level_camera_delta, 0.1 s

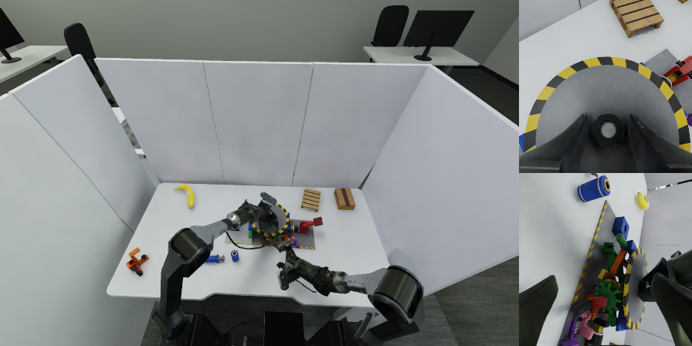R 69 831 335, -61 50 61, -22 -85 48, 98. L 45 827 506, 38 81 44, 77 -1 -64, 41. Camera 944, 0 73 68, 100 0 0

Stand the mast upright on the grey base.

R500500500500500500501 L484482485497497500501
